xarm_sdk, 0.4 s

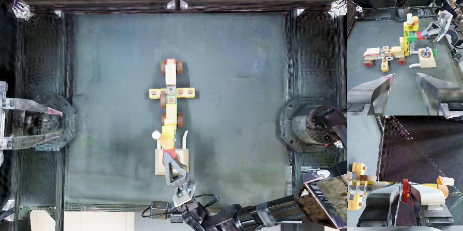R -93 22 193, 87 50 0, -4 7 100, 7. L -3 255 314, -2 -81 -59, -100 4 -2, 34. Camera -1 1 700, 4 2 -100, 1 -100 -2
right.set_servo_cartesian([-93.0, 22.0, 193.2, 90.3, 4.5, 120.0])
right.set_gripper_position(91)
left.set_servo_cartesian([-2.7, 254.7, 314.3, -178.3, -53.7, -93.9])
left.set_gripper_position(470)

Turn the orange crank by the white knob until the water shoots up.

right.set_servo_cartesian([-97.1, 23.6, 187.3, 89.2, 5.0, 120.6])
right.set_gripper_position(0)
left.set_servo_cartesian([0.2, 251.3, 306.7, -179.6, -51.8, -91.6])
left.set_gripper_position(480)
